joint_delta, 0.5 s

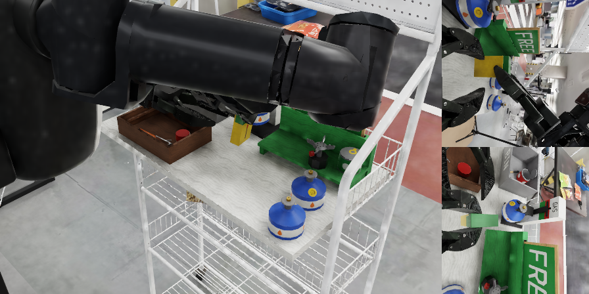R joints 97 -117 -71 -138 -113 0 -61, 418 -120 168, 62 18 -76, 15 -98 -10, 24. L joints -19 38 -47 -103 37 8 -34, 396 -71 155, 20 -96 -18, -97 -23 11, 61. Camera -295 -693 720, 61 55 -57, 67 -75 0

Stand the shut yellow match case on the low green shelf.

R509422500594530441428476 L440561498449529634452480
